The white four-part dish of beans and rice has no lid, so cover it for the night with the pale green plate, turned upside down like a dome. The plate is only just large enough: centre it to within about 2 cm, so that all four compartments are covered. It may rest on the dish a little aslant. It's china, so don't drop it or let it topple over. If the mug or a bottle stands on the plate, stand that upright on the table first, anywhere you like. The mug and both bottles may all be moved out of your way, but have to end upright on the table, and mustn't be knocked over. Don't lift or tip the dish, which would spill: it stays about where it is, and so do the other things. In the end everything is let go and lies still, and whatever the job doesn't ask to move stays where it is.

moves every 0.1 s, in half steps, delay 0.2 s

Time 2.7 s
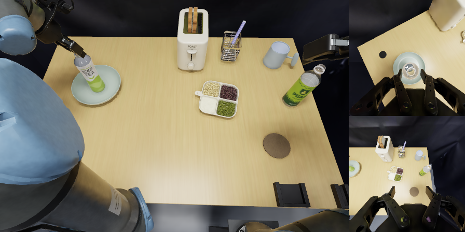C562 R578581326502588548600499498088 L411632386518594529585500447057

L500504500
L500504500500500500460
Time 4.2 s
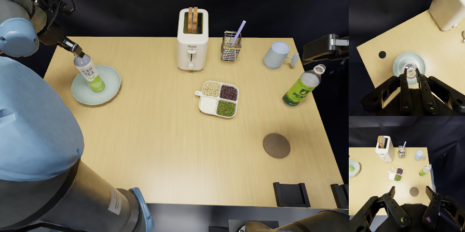C562 R578581326502588548600499498088 L411633386518594529585500447027

L500476500
hold
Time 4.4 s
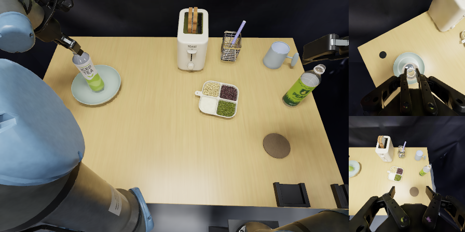C562 R578581326502588548600499498088 L411629386518594529585499447027

L500496500
hold
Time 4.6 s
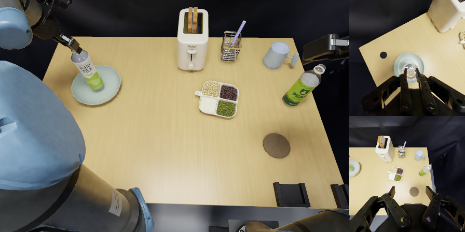C562 R578581326502588548600499498088 L411628386518594529585500447027

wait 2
L505460523
L511424547
L521406579
L523424592
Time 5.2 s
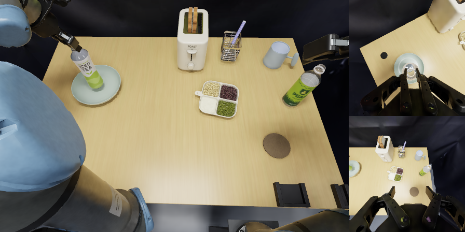C562 R578581326502588548600499498088 L412624388518594529585500447027

L527434601
L527434601
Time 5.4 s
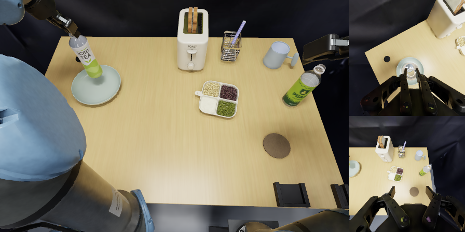C562 R578581326502588548600499498088 L413615395518594530585500447027

L518458564
L507484529
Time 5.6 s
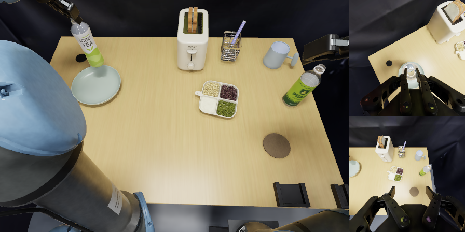C562 R578581326502588548600499498088 L416607407518594529585500447027

L498506499
hold
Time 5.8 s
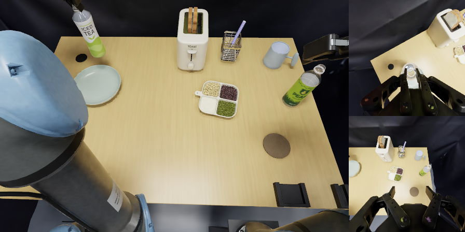C562 R578581326502588548600499498088 L418605410518594529585500447027

hold
hold
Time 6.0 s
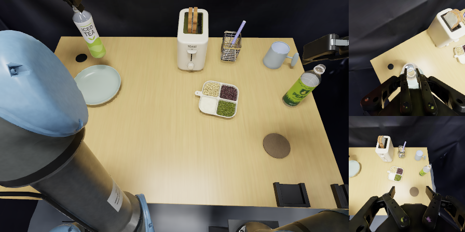C562 R578581326502588548600499498088 L417605410518594529585500447027

hold
L505530532
L518602596
L539670651
L543666635
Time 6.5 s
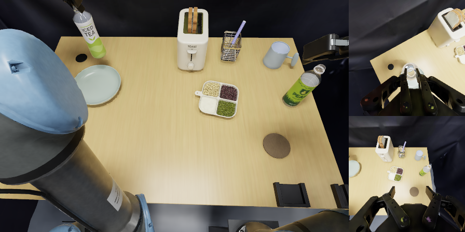C562 R578581326502588548600499498088 L418611416518594529585500447027

L527594572
L508524518
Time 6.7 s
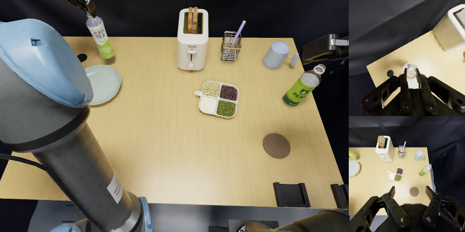C562 R578581326502588548600499498088 L422629431518594529585500447027

hold
hold
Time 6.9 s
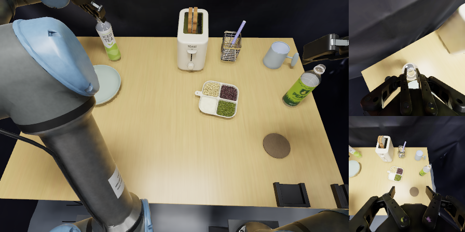C562 R578581326502588548600499498088 L423633433518594529585500447027

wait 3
L500504500
L500510500
L502514501
L502514501
